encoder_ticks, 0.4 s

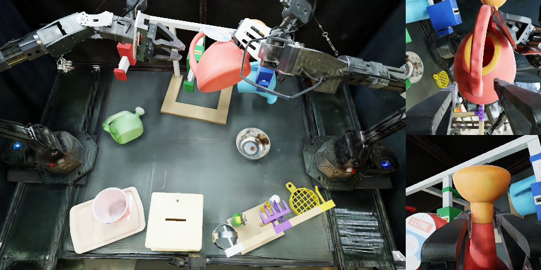R joints -1 -9 -4 -54 88 113, 176 -120 389, 81 15 -57, -20 -83 -51, 22. L joints 37 -20 20 -66 39 -3, 145 59 383, -2 -96 -26, -27 -25 93, 40. Camera -317 -1 840, 45 -1 -89, 2 -100 2
2039,1946,2003,1434,3054,3338,22,2468,1825,2270,1298,2492,2013,40

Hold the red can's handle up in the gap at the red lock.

2039,1946,2003,1434,3053,3338,0,2436,1859,2251,1293,2461,2012,41
